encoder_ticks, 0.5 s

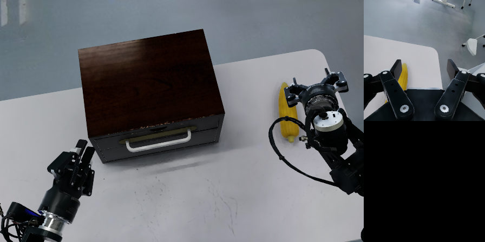R joints 40 -38 53 81 67 -44 36, 551 -389 212, 78 -27 -57, -6 -93 36, 77. L joints -27 53 -28 -108 -2 7 -26, 452 184 270, 87 -48 -6, 23 30 93, 31. Camera 98 40 1155, 39 -8 -92, -20 -98 0
2501,1621,2647,2967,2806,1544,2462,77,1740,2656,1729,823,2022,2124,1749,31

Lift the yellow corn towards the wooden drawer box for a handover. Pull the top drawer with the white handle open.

2541,1648,2576,2899,3007,1543,2553,77,1699,2596,1781,843,2063,2141,1844,30
